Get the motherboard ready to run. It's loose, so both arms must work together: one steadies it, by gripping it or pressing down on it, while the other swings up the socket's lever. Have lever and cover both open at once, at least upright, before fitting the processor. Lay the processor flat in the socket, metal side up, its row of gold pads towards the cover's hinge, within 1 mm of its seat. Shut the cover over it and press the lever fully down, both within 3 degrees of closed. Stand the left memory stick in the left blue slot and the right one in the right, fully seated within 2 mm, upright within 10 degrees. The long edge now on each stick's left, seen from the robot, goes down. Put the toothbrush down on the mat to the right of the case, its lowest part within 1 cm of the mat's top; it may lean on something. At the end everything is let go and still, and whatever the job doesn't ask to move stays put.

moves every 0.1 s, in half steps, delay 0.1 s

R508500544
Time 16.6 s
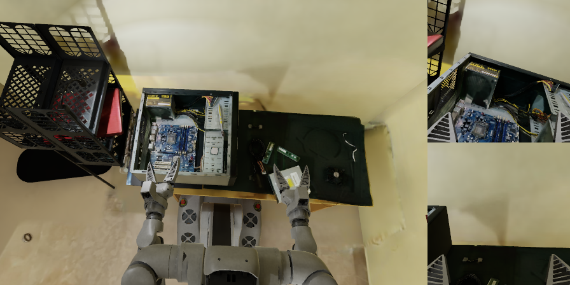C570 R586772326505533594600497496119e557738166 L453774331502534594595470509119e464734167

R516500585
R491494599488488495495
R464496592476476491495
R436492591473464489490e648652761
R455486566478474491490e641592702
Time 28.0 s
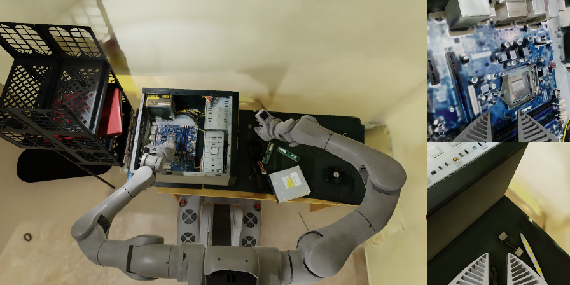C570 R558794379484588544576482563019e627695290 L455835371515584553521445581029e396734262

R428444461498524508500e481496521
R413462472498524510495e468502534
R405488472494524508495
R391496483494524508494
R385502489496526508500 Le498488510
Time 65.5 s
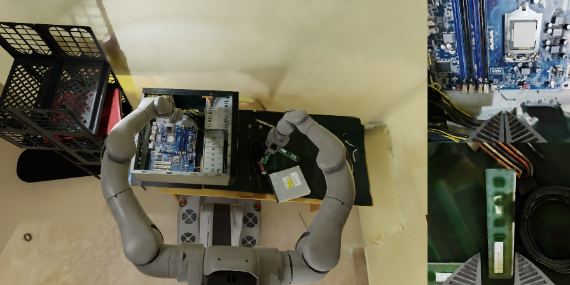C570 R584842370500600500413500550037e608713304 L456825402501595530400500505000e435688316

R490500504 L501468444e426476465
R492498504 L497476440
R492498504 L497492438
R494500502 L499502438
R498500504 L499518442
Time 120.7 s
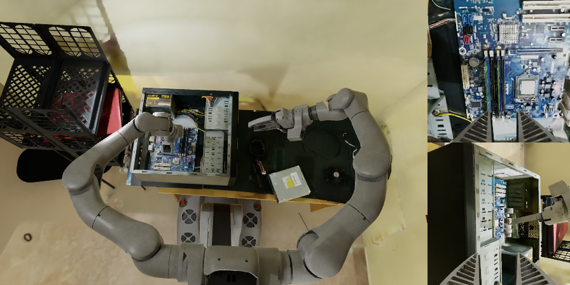C570 R546765367418557503443418503042e621692296 L461806372504596526400502506029e404694295

done
